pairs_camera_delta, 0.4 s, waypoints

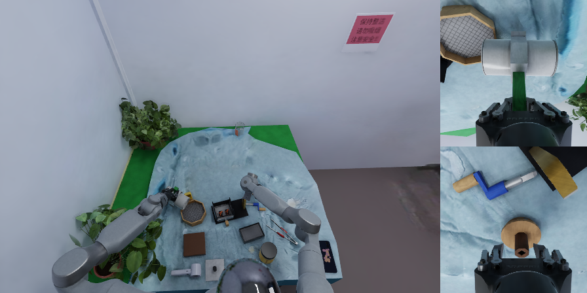R 240 279 1470, 26 25 93, -89 -32 33, 55. L -255 257 1287, 21 -8 97, -88 -45 15, 24. Camera 1345, -2 -67 -75

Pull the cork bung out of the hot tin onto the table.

R: position x=-11 y=-14 z=-27 rotation rx=+0.8 ry=-0.9 rz=+0.3 grip=-1 | L: position x=+51 y=+25 z=-14 rotation rx=+7.2 ry=-10.7 rz=+9.9 grip=-24
